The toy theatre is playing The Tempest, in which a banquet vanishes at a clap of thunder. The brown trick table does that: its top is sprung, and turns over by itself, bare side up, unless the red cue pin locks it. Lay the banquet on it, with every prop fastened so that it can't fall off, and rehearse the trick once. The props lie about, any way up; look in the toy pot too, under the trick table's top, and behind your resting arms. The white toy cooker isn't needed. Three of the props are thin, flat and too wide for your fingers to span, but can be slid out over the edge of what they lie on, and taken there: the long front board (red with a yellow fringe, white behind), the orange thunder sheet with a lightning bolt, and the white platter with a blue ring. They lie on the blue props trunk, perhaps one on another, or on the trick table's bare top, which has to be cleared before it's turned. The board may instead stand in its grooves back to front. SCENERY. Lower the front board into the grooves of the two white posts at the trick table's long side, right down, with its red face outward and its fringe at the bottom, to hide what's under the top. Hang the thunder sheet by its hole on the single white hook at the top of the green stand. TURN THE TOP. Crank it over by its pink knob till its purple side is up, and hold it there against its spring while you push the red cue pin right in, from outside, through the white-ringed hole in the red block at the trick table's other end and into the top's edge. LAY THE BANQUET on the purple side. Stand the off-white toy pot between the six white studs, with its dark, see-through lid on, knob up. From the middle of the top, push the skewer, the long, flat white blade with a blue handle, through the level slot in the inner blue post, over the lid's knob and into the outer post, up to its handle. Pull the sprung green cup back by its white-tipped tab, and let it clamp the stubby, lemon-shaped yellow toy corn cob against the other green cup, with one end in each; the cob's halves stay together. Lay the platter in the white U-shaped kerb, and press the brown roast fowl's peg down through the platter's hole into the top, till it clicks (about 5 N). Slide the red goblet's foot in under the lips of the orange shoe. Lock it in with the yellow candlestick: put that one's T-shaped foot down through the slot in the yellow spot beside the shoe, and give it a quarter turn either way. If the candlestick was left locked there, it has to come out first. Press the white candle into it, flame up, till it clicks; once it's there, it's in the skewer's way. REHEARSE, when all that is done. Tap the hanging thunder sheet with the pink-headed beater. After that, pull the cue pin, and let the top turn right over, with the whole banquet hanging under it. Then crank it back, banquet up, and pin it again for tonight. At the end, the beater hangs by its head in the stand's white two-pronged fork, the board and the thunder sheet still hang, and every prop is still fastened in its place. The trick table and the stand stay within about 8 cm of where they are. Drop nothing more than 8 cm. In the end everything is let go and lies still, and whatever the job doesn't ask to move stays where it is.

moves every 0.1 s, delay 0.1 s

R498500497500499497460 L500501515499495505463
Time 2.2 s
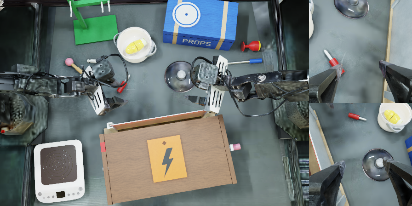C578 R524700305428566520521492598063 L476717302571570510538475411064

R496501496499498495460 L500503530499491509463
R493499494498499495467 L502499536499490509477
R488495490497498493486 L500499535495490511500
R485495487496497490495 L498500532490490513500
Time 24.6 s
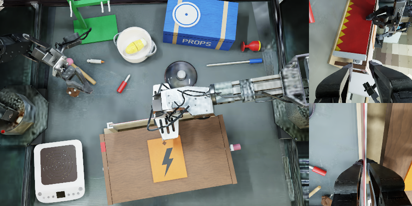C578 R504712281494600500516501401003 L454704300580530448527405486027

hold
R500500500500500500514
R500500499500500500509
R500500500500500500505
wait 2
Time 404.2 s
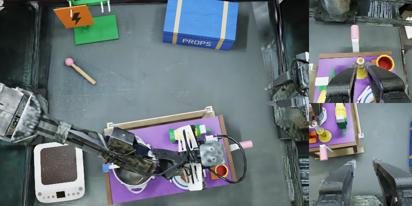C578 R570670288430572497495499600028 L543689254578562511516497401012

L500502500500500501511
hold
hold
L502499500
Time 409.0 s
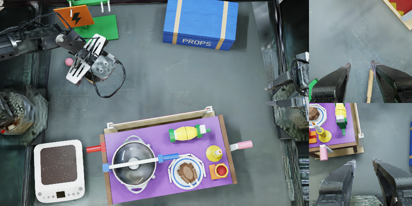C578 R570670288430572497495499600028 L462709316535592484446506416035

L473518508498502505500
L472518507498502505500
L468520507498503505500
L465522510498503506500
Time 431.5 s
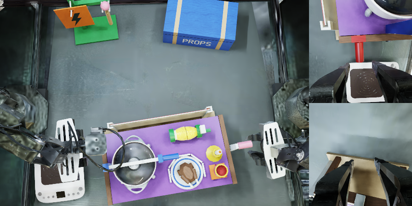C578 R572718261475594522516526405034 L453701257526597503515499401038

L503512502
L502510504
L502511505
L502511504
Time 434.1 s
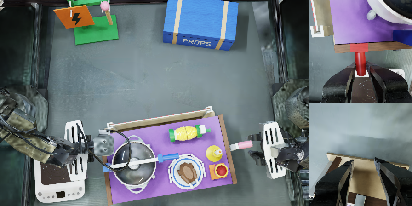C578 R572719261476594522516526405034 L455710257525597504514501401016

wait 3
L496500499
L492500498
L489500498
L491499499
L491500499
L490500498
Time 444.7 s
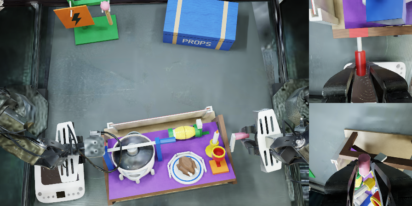C578 R561697266475594524515528405019 L450710257525597504514501401016

R502495483
R502496483
R502498485
R502499486
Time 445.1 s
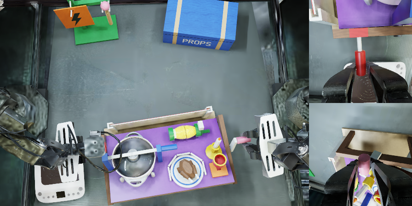C578 R562696263475594524515529405019 L450710257525597504514501401016

R502499486
R502500486
R502500485
R502501485
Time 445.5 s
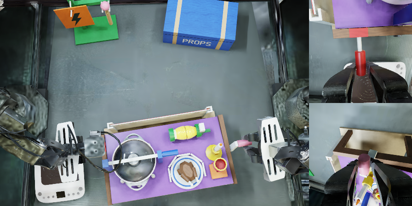C578 R562696261475594524515528405019 L450710257525597504514501401016

R502501487
R502502490
R501501491
R501502491
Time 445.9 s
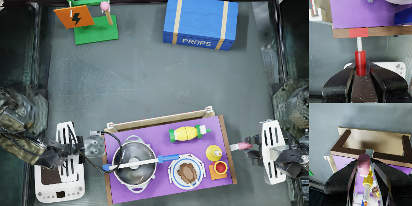C578 R562696260475594524515529405019 L450710257525597504514501401016

R501501491
R501502491
R501502491
R501501491
R501501492
R501501491
R501502491
R501501491
R501501491 L503500501
R501502491 L505501502
R501501491 L508500502
R501501491 L511500501
R501501491 L509500501
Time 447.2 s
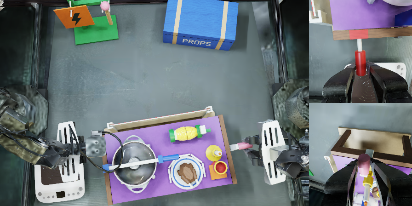C578 R562696260475594525515529405019 L451710257524597504514501401016

R502502492 L510499501
R501501491 L510499501
R501501491 L510499501
R501502492 L510499501
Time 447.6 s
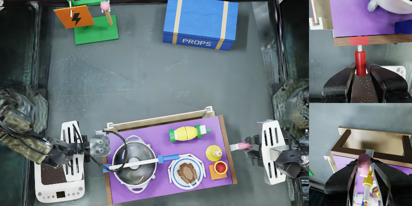C578 R562696260475594525515529405019 L453710257524597504514501401016

R501501491 L512499501
R501501491 L500500500
R501501491 L500500500
R501502492
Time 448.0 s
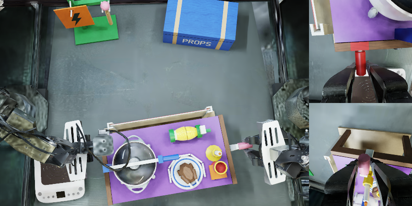C578 R562696260475594525515529405019 L455710258524597504514501401016

R501501491
R501501491
R502502491 L502500500
R501501491 L503500500
R501501491 L506500501
R501501491 L507500501
R501501491 L507500501
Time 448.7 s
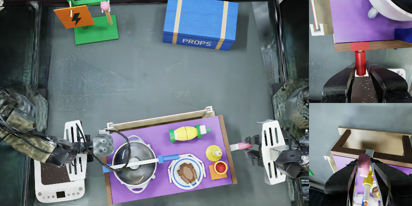C578 R562696260475594525515529405019 L455710258525597504514501401016

R501502492 L505500500
R501502492 L505500500
R501501491 L505500500
R501501491 L500500500
R501501491
R501501491
R501501491
R501501494
R501501497
R500501499
R501501502
R501502501498498500514
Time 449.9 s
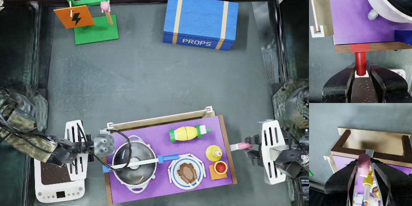C578 R562696260475594524515528405019 L455710258525597504514501401016

R501502501499499500513
R501501501499499500509
R502501502
R502500501
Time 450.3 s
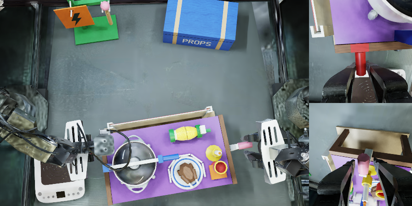C578 R562696259474594522516527405030 L455710258525597504514501401016

R501501501
hold
hold
hold
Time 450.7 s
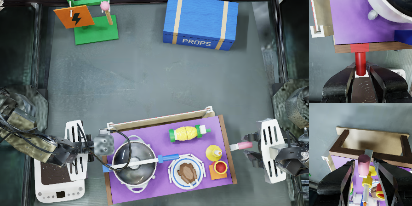C578 R562696260474594522516526405030 L455710258525597504514501401016

hold
R508492502 L500500500500500501517
R515484503 L500500500500500501517
R521479502 L500500500500500500511
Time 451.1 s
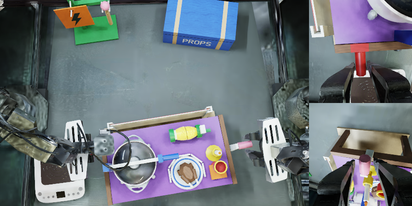C578 R564695261474594522516526405030 L455710258525597504514500401026

R521480500
R513485499
R505491497 L498494500
R501495496 L497488500
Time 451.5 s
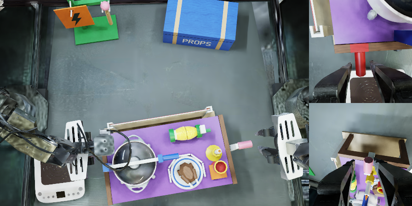C578 R570690262475594522516527405030 L455710258524597504514501401031

R500496496 L498488499
R499496496 L500486498
R499497496 L500486497
R499497496 L499486496
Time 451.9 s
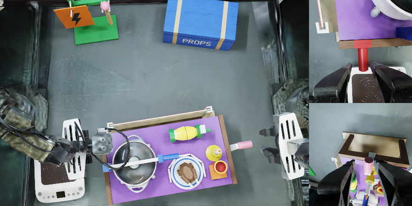C578 R570689262475594522516527405030 L454708259523597505515502401031

R499498497 L499486496
R499499498 L499487495
L500487495
L499487496
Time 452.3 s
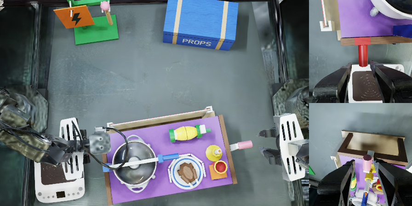C578 R570688261474594521516526405030 L453705259523597505515502401031

L500489496
L501493496
L502494496
L501495496
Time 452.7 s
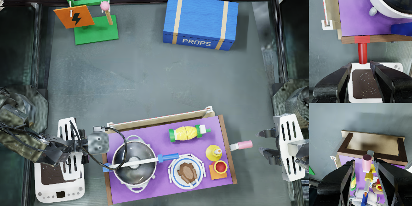C578 R570688261474594522516526405030 L453703259523597505515502401031

L501495496
L501495496
L501496497
L501497498
hold
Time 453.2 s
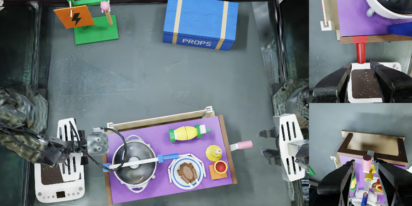C578 R570688261474594522516526405030 L453702258524597504515501401031

hold
hold
hold
hold
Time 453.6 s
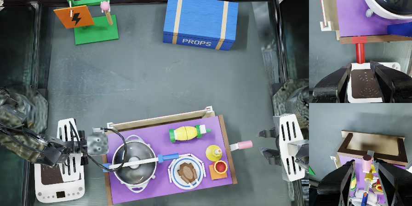C578 R570688261474594522516526405030 L453702258525597504514501401031

hold
hold
hold
hold
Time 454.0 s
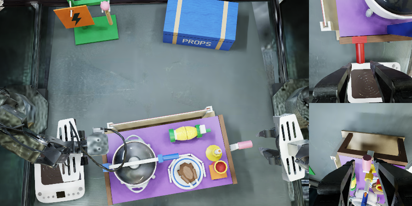C578 R570688261474594522516526405030 L453702258525597504514501401031

hold
hold
hold
hold
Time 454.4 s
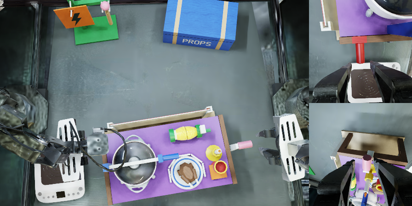C578 R570688261474594522516526405030 L453702258525597504514501401031

done
